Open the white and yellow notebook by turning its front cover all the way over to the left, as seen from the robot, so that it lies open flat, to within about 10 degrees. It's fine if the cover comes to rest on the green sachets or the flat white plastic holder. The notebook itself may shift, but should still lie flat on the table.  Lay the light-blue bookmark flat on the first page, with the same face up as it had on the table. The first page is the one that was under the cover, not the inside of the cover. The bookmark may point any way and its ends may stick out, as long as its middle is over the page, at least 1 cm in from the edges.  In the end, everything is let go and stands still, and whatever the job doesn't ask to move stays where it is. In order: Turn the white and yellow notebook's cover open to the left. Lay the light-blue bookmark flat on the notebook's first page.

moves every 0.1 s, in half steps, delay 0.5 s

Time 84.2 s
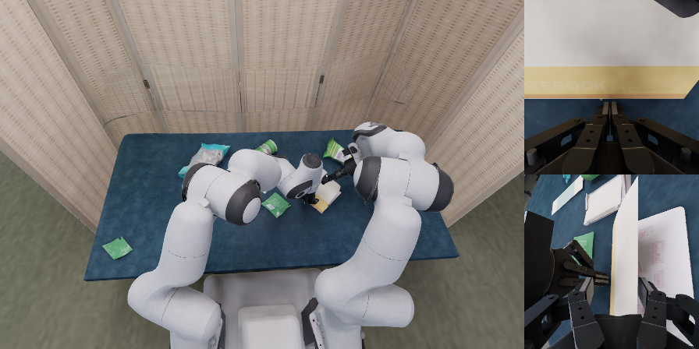C556 R575768425427568490550564558051e588648346 L555790411507600507572500431001e479659345

R519516519496494494500 L498502498
R525518520496496494500
R525518520498496496500
R525518520
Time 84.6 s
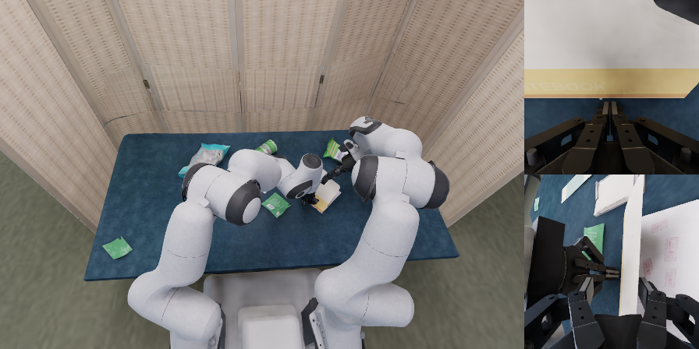C556 R572767424430568476546568558051e587650348 L555790411506600506572500431001e479660345

R521516520
R517510517
R513504513
R508496507
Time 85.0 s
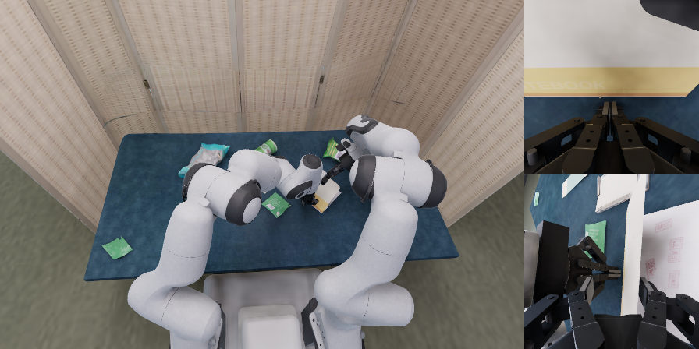C556 R572767424432568474546568558051e587651349 L554791410506600506572500431001e479660346

R502492502
R498492498
R496494496
R496494496
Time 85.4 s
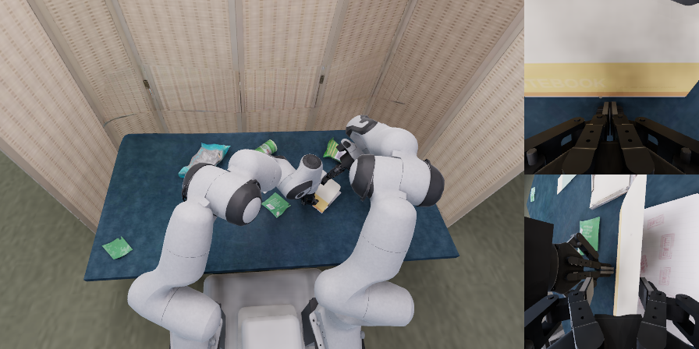C556 R574770425433569473546568558051e587654351 L554791410506600506572500431001e479660346

R496496494
R496496494
R496496496
R496496496
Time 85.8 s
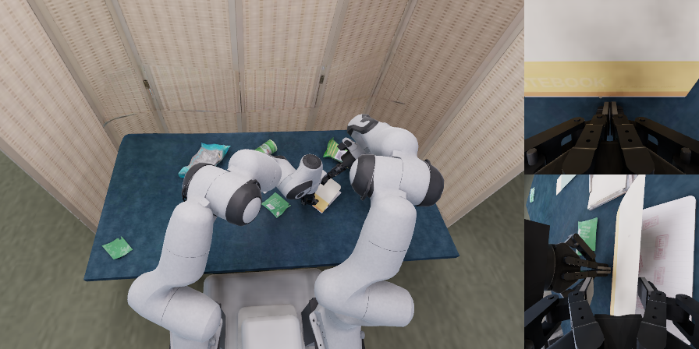C556 R575769427433569473545568558051e588654352 L554791410506600506572500431001e479660346

R496496494
R496496494
R498498494
R498500496
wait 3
R502502502
R502502504
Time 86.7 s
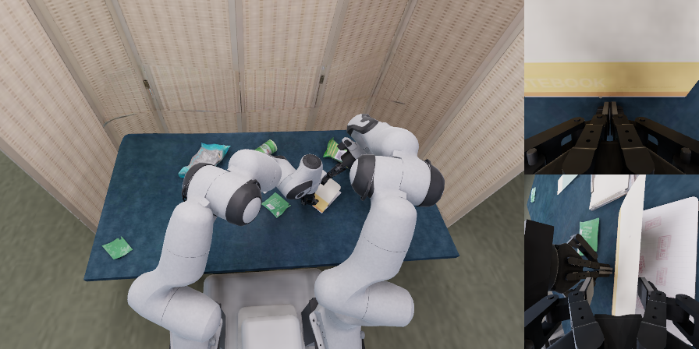C556 R575769426433569473545568558051e588654352 L554791410506600506572500431001e479660346

R496498500505500490500 L491476483
R490494495509496483500 L482452465
R487488489512496479500 L477440454
R479482482514494475500 L460426439
R477478478514492473500 L447422432
R478478476514492471500 L435420429
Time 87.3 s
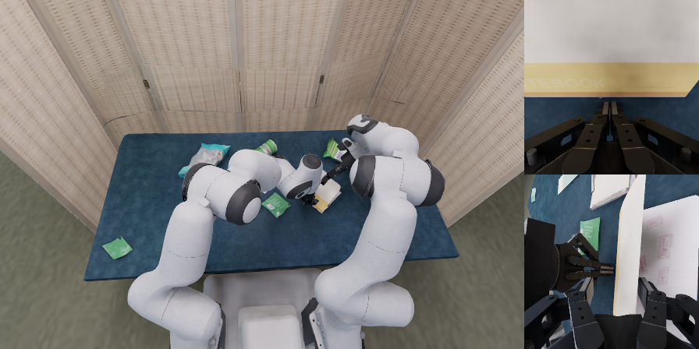C556 R575769426433569473546567558051e588653351 L554791410506600506572500431001e479659345

R483482479512494479500 L440440444
R482484477512496479500 L430448447498504502499
R484484473512498477500 L421454450
R482484471514498473500 L414456448
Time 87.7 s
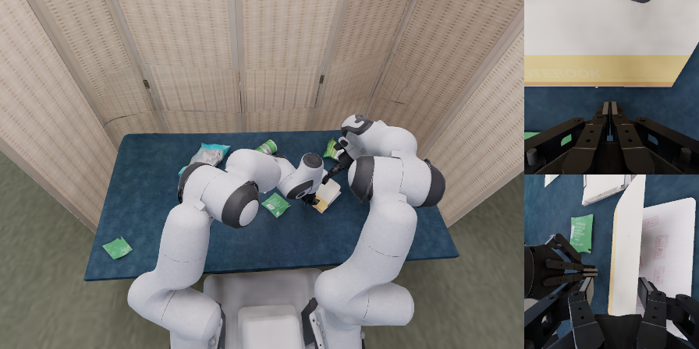C556 R574768426441577476551559563051e584649347 L554784407506600506573500431001e477654341

R484486475512498479500 L427466457
R472482466512500479500 L421468460
R467480460514504477500 L415470462
R463478453516506473500 L406470463500504500499
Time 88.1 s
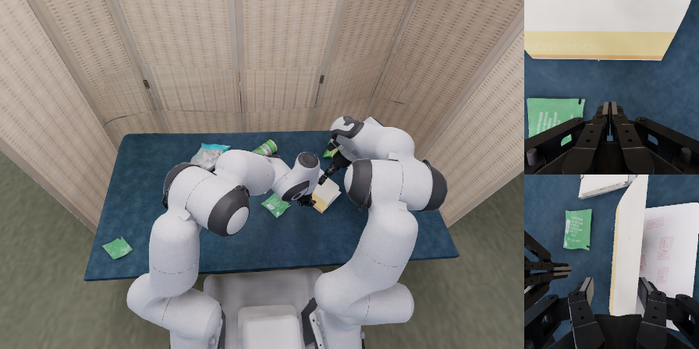C556 R570765423452585479555548568051e580643340 L547774400506600506573500432001e472645333

R467480458511504481500 L422476470
R463482453513504481500 L416474472502502500514
R465486453514504479500 L414474470502502500508
R465492451516506473500 L406474467502504500508
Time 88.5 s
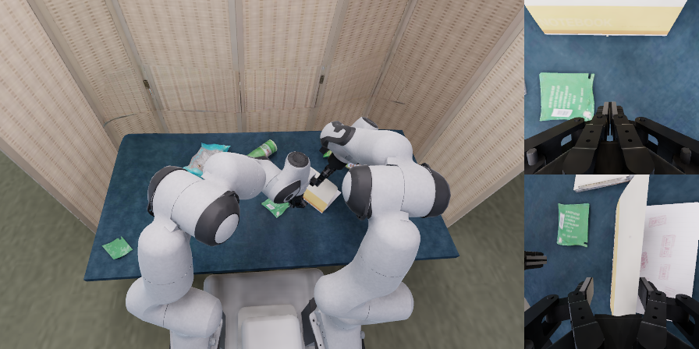C556 R568764420463591485560536572051e576637333 L537770395505600504573499431001e467639325

R469494460514504479500 L422478472
R465498457514504479500 L416476472504502502511
R467500458516504479500 L412476470504502502511
R467504458516506475500 L402474467504502502510
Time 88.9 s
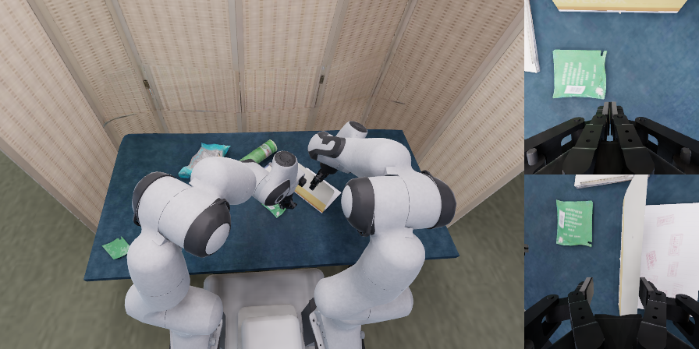C556 R562761415473596492564524573051e572633323 L526766392505600503573498431007e462634318

R472502466513504483500 L416478472
R471506464513504483500 L412476474502502504511
R470510466516504479500 L408474471502502504511
R469516464516504475500 L400472471502504504511
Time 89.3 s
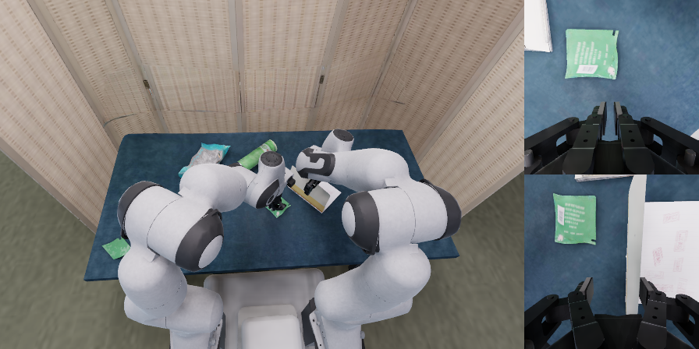C556 R557761409486599500568510573051e570630314 L515763389505600502573498431015e459631310

R472514470513504483500 L418478476
R472518468513504483500 L414476474502502502511
R478522472513504481500 L410476471502502502511
R476526470516506475500 L400474469502502502510
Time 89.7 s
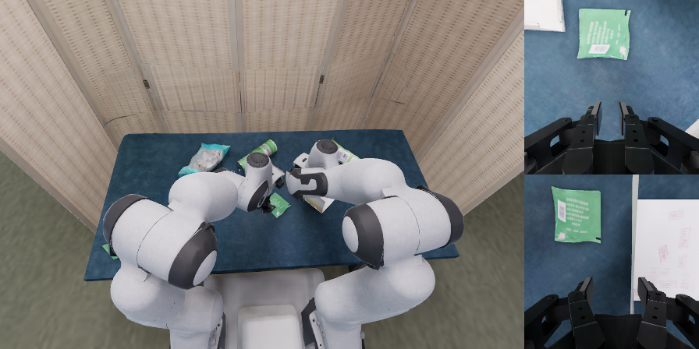C556 R552762404497600508569496573051e569629309 L504761386504600502573498431026e457629301

R481522479511504483500 L418480474
R481530481513504483500 L414478472502502502511
R485538487515504481500 L412476470502502502511
R483550485518506479500 L404474467502502502511
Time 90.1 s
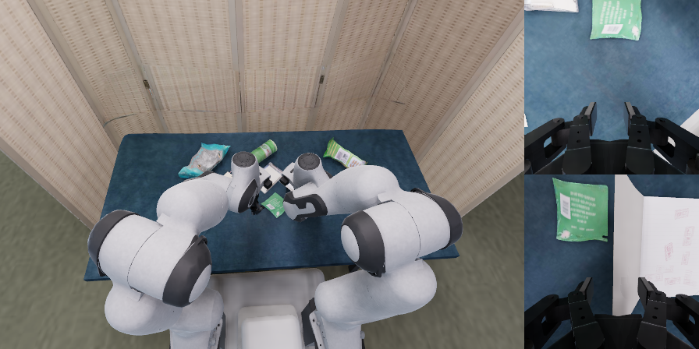C556 R547765398509598515568483572051e568628306 L493757384504600502572499431037e455627293

R485548489509506485500 L420480474
R488552497503506490500 L416478472504502502511
R495554510501506492500 L412478470502502502511
R499556516500506494500 L402476467502502504510
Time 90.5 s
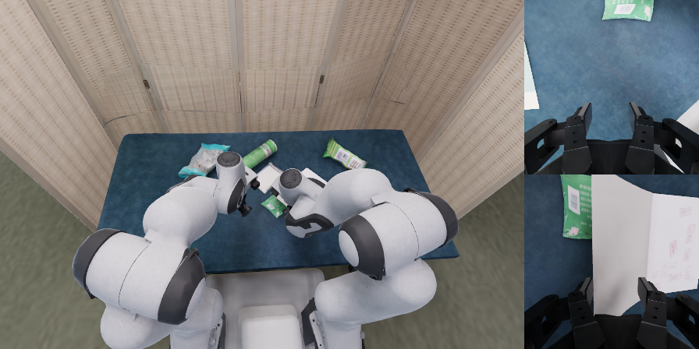C556 R542768393520595524565469570051e566628306 L482755381503600501572499431048e453627285

R496548522500506494500 L418480474
R491544519498506496500 L412480474504502506511
R487540519498506496500 L406480471503504508511
R483538517 L394478468501504508511
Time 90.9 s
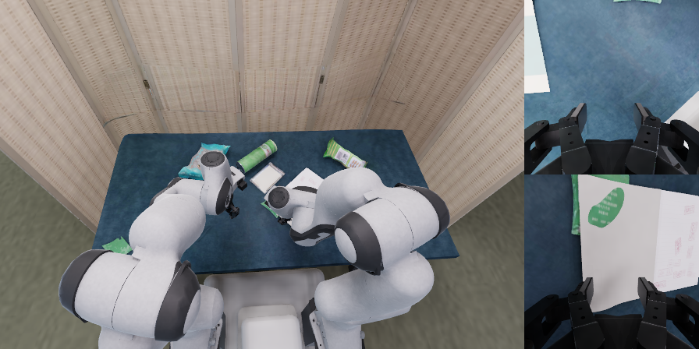C556 R540774388526591531562460567051e565629310 L471751378503600501572498431059e451628278

R485532517 L410482471501504508500
R481524513 L408480471501504508510
R479516511 L406480469501504508510
R477512506 L396478468501504508510
